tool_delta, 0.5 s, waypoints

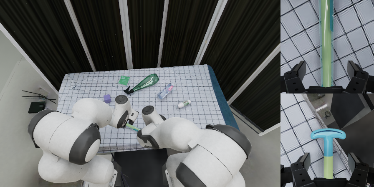R 102 1022 299, 23 96 -16, -46 -3 -89, 62. L -115 1021 409, 0 100 0, -46 0 -89, 67. Camera 1099, -2 84 54, 100 2 0

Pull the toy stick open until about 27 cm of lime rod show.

R506499547500500500500 L500499547500499500501
